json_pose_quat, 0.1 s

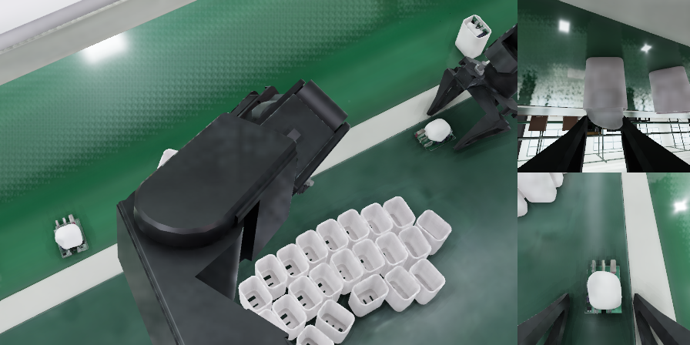R 456 -282 16, 0 71 -71, 100 -1 -1, 64. L 587 15 67, 66 23 -71, -34 94 -1, 33. Camera 121 226 915, 40 -23 -89, -49 -87 0
{"right": {"position": [0.456, -0.282, 0.016], "rotation": [0.274, -0.658, -0.648, -0.269], "gripper": 0.064}, "left": {"position": [0.587, 0.015, 0.067], "rotation": [0.373, -0.162, 0.912, 0.062], "gripper": 0.033}}

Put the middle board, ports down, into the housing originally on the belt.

{"left": {"position": [0.587, 0.017, 0.066], "rotation": [0.370, -0.162, 0.913, 0.065], "gripper": 0.022}}
